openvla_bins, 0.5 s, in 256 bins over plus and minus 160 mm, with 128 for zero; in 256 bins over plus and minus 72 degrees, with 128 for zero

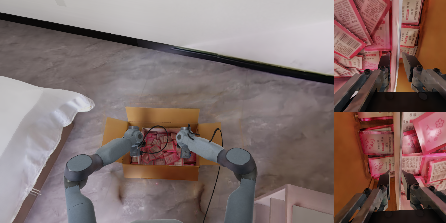R 107 232 1458, 3 30 95, -100 -2 4, 21. L -176 225 1471, 2 29 96, -100 -3 3, 21. Camera 1525, -2 -48 -88

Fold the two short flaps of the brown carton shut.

130 98 63 132 129 122 42 124 97 66 131 128 127 44
